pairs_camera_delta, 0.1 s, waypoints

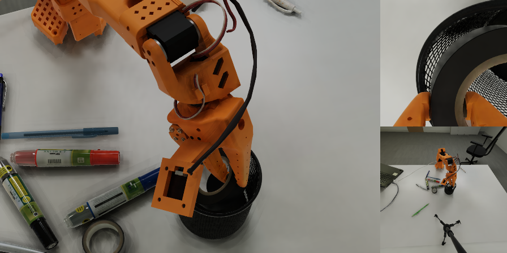R 37 47 501, 34 77 53, -77 -9 63, 14. Camera 581, 0 -46 -89

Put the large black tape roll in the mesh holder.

position x=+1 y=+15 z=+25 rotation rx=+2.5 ry=-1.6 rz=+0.9 grip=-14
